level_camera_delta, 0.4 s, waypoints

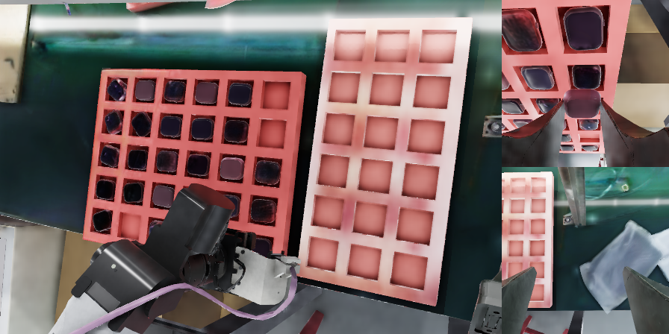R 76 416 -60, 12 57 81, 99 1 -15, 87. L -337 645 -77, 1 100 1, -15 2 -99, 35. Camera 723, -40 92 6, 92 40 0

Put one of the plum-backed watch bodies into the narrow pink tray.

R500500500 L623501495505496494489
